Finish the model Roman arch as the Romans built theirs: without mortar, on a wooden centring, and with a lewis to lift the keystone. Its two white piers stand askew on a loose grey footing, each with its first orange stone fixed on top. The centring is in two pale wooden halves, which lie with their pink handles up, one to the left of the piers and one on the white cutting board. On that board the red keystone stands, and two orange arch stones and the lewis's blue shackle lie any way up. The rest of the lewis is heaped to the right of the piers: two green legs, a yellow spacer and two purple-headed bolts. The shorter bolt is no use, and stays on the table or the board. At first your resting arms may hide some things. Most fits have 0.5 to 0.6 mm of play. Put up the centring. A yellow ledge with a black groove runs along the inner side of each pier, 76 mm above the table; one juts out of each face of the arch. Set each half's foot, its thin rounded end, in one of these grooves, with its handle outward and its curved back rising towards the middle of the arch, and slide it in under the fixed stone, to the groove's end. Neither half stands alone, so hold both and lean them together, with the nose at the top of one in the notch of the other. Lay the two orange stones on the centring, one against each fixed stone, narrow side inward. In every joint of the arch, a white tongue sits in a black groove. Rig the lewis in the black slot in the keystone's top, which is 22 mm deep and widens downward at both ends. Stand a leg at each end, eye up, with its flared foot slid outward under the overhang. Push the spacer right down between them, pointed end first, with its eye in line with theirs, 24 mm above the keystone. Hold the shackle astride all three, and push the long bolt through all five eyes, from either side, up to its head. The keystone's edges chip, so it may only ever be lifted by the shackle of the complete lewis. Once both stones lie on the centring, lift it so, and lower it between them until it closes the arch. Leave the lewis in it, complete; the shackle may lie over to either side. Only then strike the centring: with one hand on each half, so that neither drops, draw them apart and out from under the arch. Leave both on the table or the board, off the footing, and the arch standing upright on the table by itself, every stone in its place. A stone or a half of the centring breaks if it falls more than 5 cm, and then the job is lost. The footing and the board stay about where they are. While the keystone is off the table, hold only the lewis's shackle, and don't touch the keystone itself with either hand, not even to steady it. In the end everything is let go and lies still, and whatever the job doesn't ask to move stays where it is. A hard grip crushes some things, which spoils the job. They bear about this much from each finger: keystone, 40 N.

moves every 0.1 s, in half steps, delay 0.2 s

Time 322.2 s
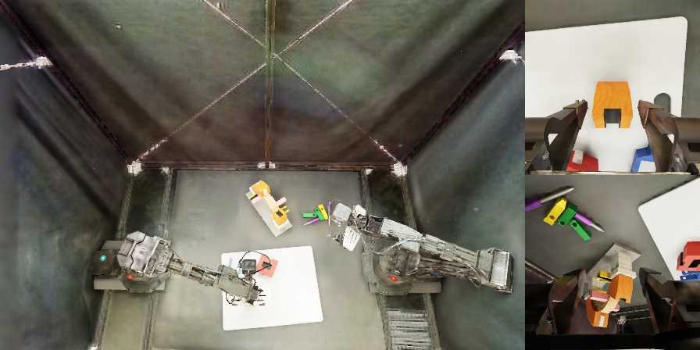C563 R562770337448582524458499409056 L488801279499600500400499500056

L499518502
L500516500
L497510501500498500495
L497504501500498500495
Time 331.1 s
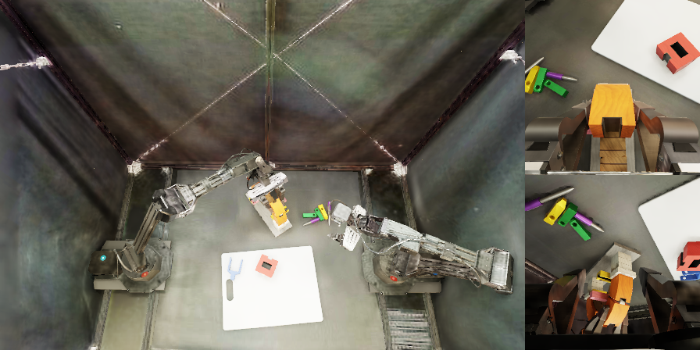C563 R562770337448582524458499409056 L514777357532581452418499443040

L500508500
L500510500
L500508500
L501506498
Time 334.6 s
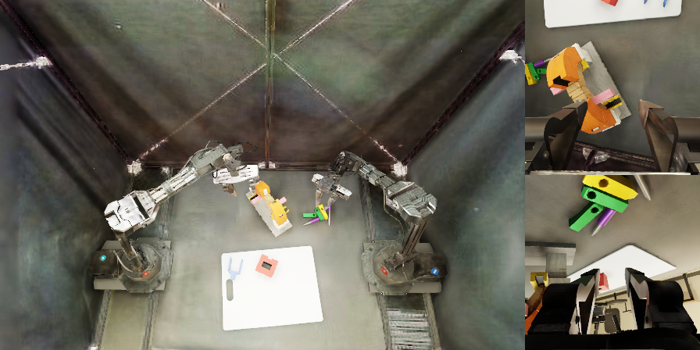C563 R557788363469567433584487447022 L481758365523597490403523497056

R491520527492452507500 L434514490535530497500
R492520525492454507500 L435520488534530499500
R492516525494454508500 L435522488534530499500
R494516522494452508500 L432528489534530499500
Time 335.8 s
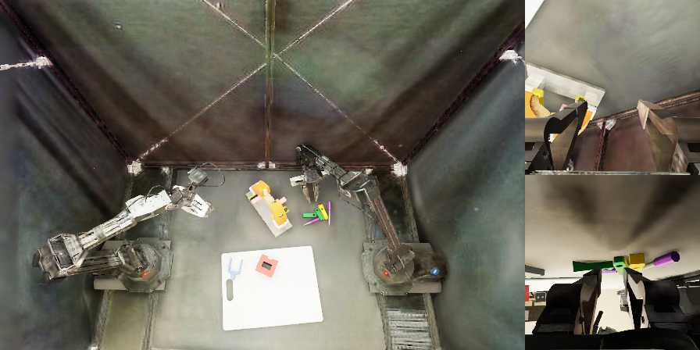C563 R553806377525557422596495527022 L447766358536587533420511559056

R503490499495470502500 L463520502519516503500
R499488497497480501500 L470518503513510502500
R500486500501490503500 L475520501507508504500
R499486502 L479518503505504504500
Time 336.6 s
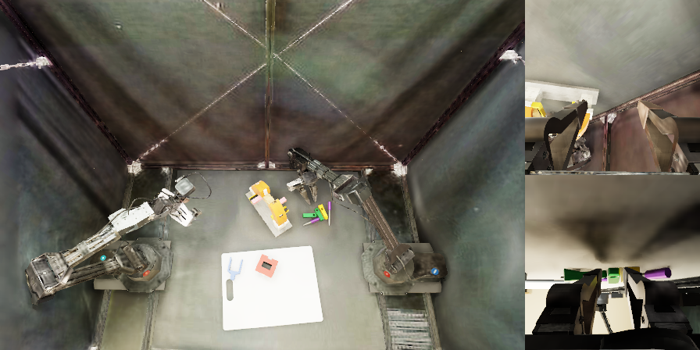C563 R553809377536555425591498542022 L437769357541581541429501570056

R500484500 L489516504501502503500
R500482500 L496514505
R500480500 L501512503
R500482500 L503512504
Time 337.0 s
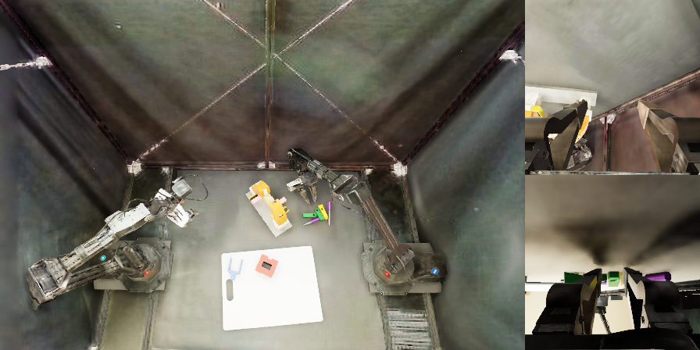C563 R553810377536556426590498543022 L435769357542580542430500571056

R500480500 L502510505
R500478500 L501512503
R498480499 L501508503
R500480500 L500506504
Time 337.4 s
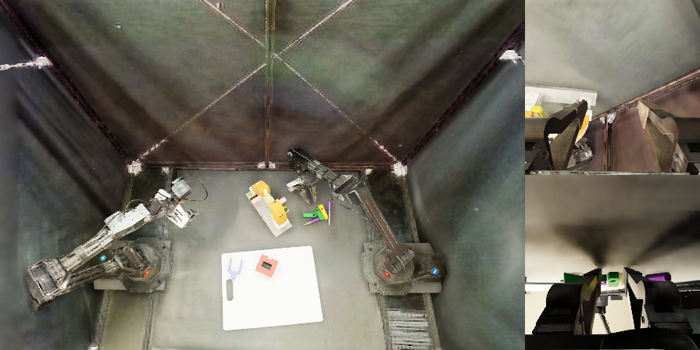C563 R553810377536556426590498543022 L435770358542581542430499571056

R498484499 L499504502
R500490500
hold
hold
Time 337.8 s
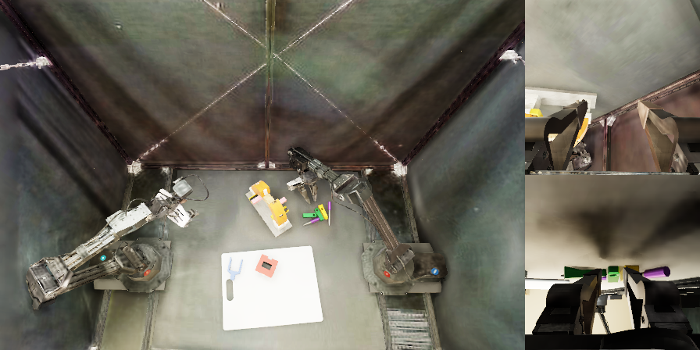C563 R553808377536557426590499543022 L435771358541581541429499571056

hold
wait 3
R506502492
R511504481
R511508481
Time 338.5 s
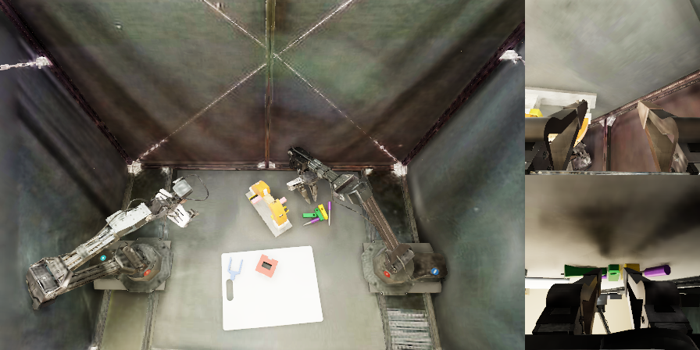C563 R553808377536556426590499543022 L435771358541581541430499571056

R508512484
R504514491
R504514497
R502506496
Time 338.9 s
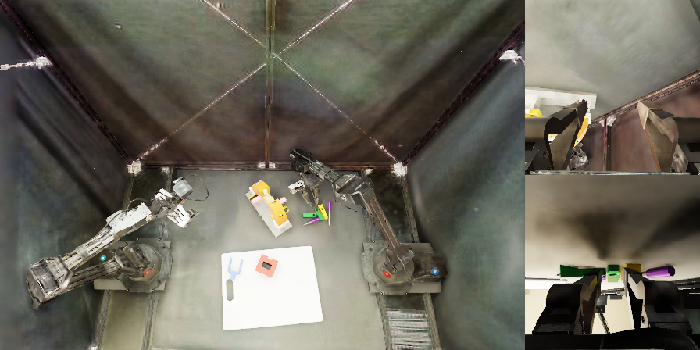C563 R555809373536557426590499543022 L435771358541581541430499571056

R504500493
R508498488
R508500484
R509502482
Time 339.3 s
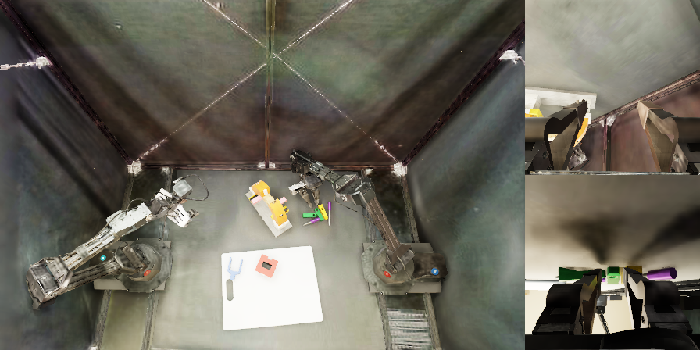C563 R556809372536557426590499543022 L435771358541581541429499571056

R511504483
R507504486
R507508486
R506510487
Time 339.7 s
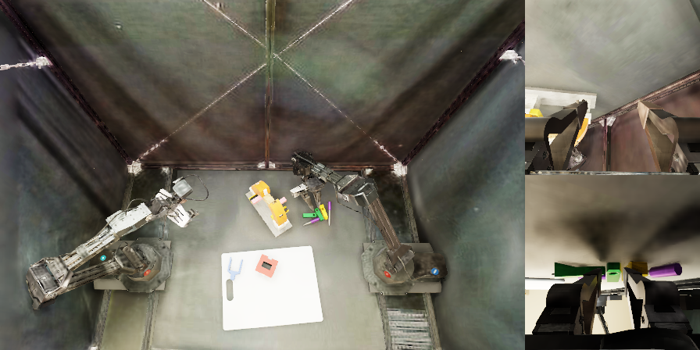C563 R557809369536557426590499543022 L434771358541581541429499571056

R507512486
R505510489
R504508495
R503504499
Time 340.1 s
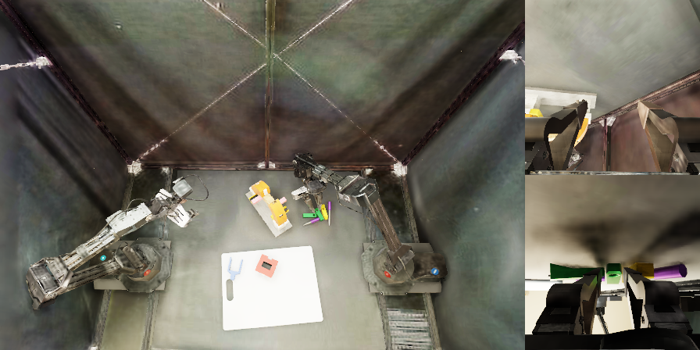C563 R558810367536557426590499543022 L434771358541581541429499571056

hold
R503504499
R502504501
R502504501500500500494
R502502501500500500494
R501502498498500499489
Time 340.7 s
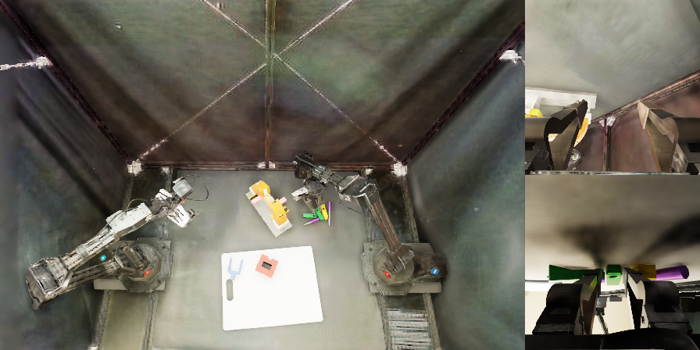C563 R558810367536557426590499544019 L434771358541581541429499571056

R500502500500500500491
R500502500498500499491
R500500500500500500494
R502502501501500498494
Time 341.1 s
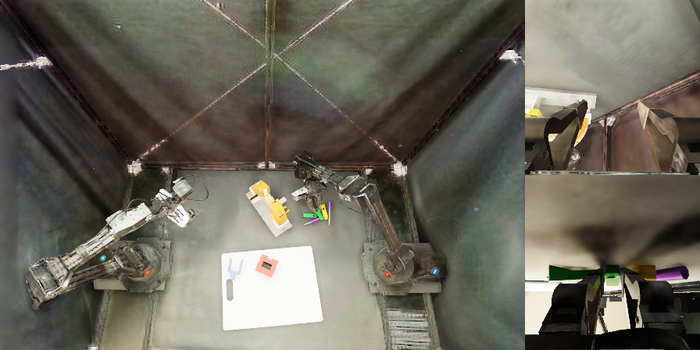C563 R558810367536557426590499544016 L434771358541581541429499571056

R502502501501500498504
hold
hold
hold
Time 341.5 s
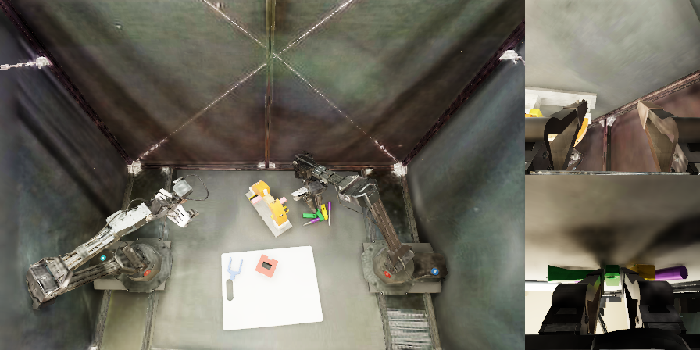C563 R558810367536557426590499544016 L434771358541581541429499571056

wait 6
R495486496510496512500
R490472493522490524500
R478450482531486533500
R469434472532484534500
R459422460532484534500
R454416453532484534500
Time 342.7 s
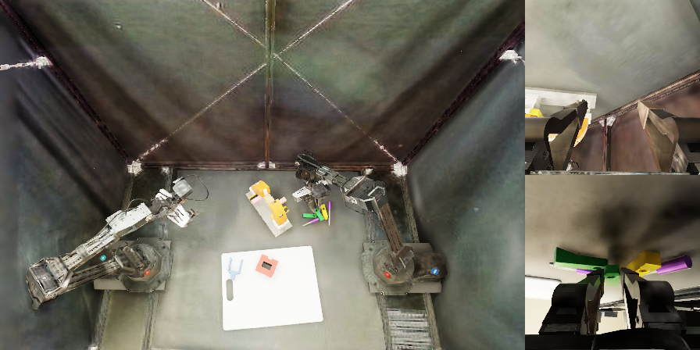C563 R556804365531572438587505549016 L434771358541581541429499571056

R444412446532486536500
R439410439532486536500
R433414432532486534500
R429416427532486534500
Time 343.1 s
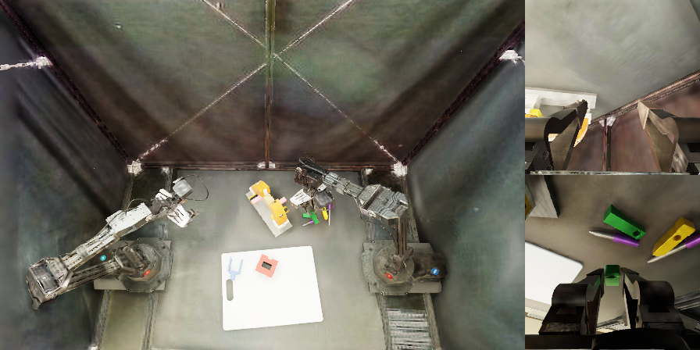C563 R547789356520588456580512559016 L434771358541581541429499571056

R435434433528488529500
R442448441524490528500
R451460449522492524500
R448466448522492524500
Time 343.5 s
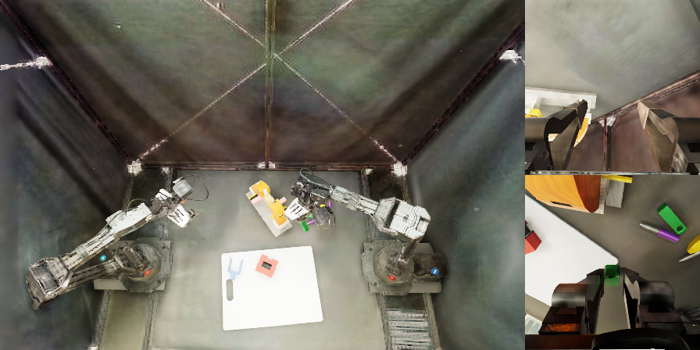C563 R535777344506596473572514568016 L434771358541581541429499571056

R444470446523490525500
R448476448522490524500
R448486448522490524500
R444490446525490526500
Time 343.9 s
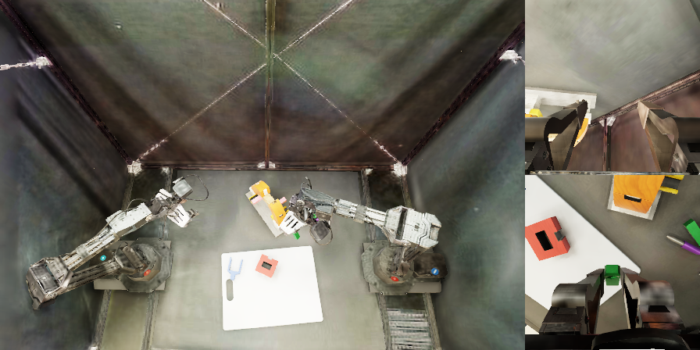C563 R526772334493599486566515574016 L434771358541581541429499571056

R451494454520492523500
R450500451522490524500
R447508449524490528500
R457506461520492523500
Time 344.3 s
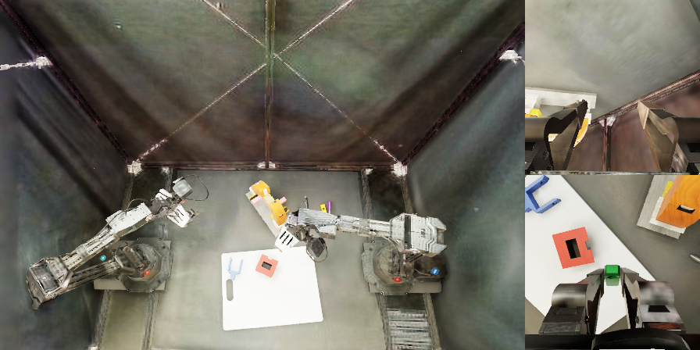C563 R518771325481598498560513579016 L434771358541581541429499571056

R457518456521490521500
R459528462523490522500
R464528469520490519500
R468528466520488519500
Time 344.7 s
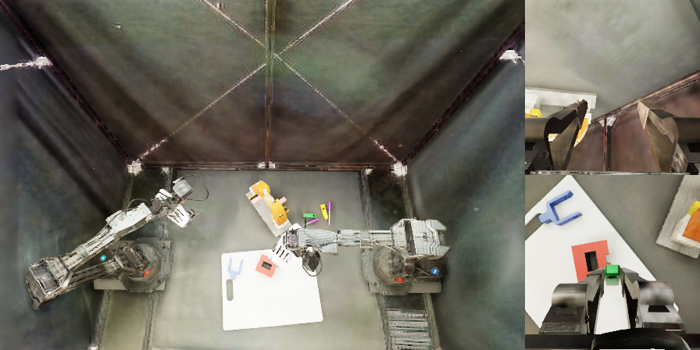C563 R511773318467594510554510583016 L434771358541581541429499571056

R469528476522490520500
R472528475522488520500
R477526480521488521500
R483526485519488520500
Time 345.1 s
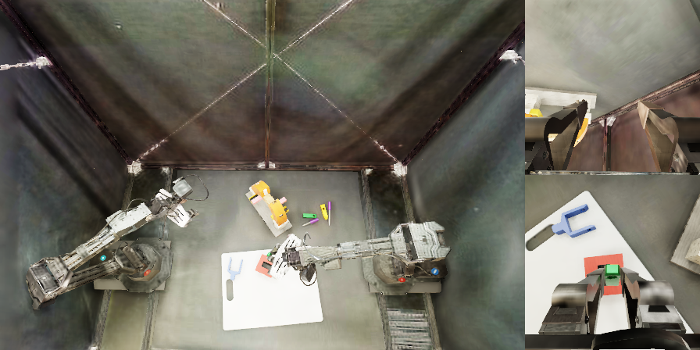C563 R506777313457589518549506587016 L434771358541581541429499571056

R485522490518490518500
R487518489515490514500
R491518491513492511500
R495522493508492506500
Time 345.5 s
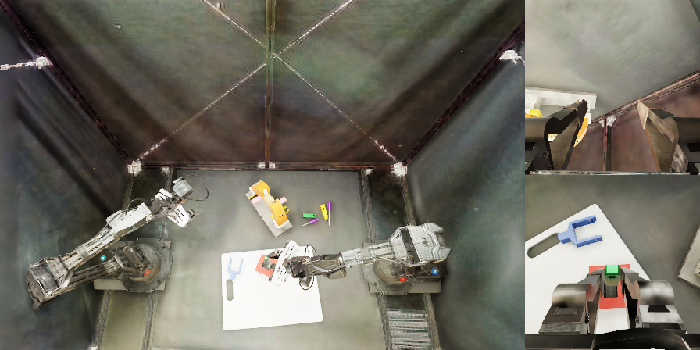C563 R504780311446581525545503589016 L434771358541581541429499571056

R494522495505494507500
R494520495505496504500
R496516494
R498512495
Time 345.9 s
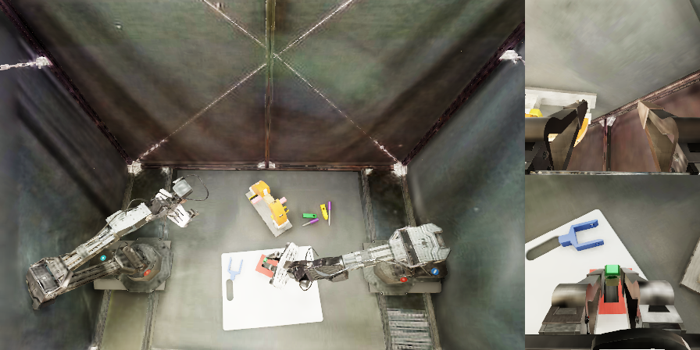C563 R503782311441576527543501590016 L434771358541581541429499571056

R498510495
R499510497
R497508496
R500508496
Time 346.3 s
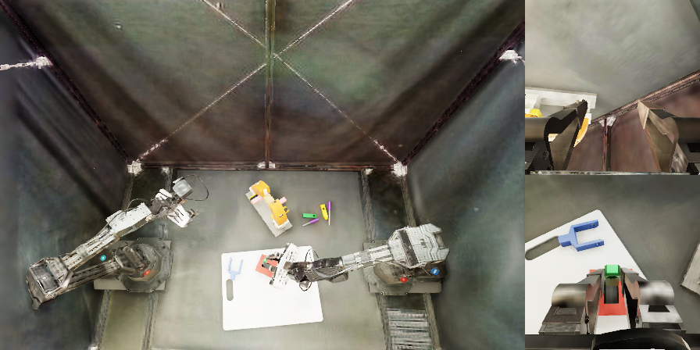C563 R503783311441576528542500591016 L434771358541581541429499571056

hold
hold
hold
hold
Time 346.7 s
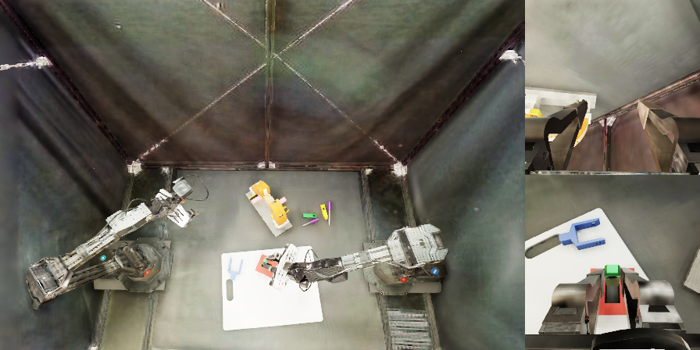C563 R503784310441576527542500591016 L434771358541581541429499571056

R503510499
R503516499
R504524497
R504522497501498498500
R502516496
R501514498
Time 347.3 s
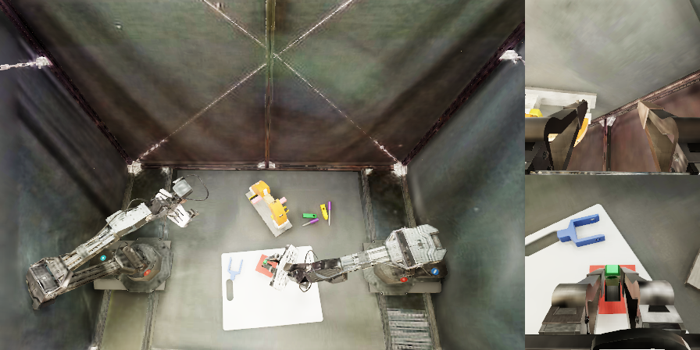C563 R504787310441576527542500591016 L434771358541581541429499571056

R501514498
R501510498
R502512501
R502514501
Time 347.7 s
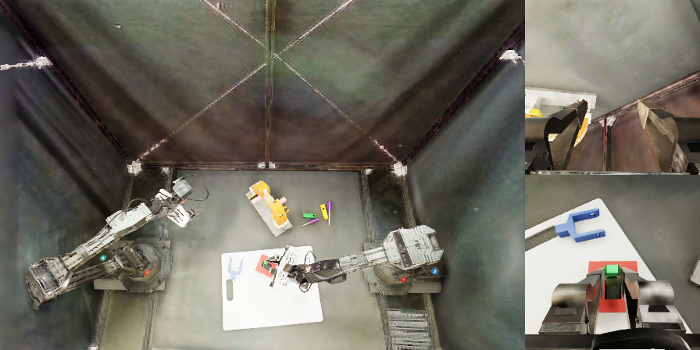C563 R504790310441576527541500591016 L434771358541581541429499571056

R502512501
R501504503
hold
hold
